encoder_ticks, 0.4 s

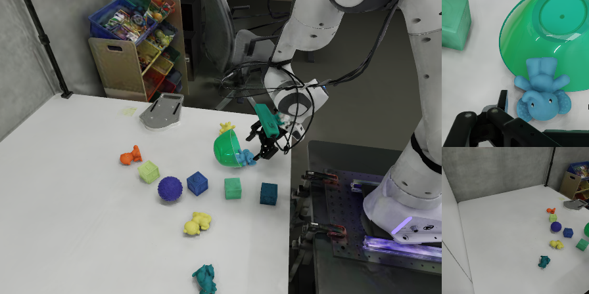R joints -25 35 -12 -136 119 145 3, 410 -255 70, 59 10 -80, 40 -90 18, 88. Camera 393 504 813, 12 -71 -70, -99 -17 0
1761,2442,1911,501,3402,3696,2084,88

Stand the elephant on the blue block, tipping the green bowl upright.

1786,2550,1929,600,3457,3707,2070,88
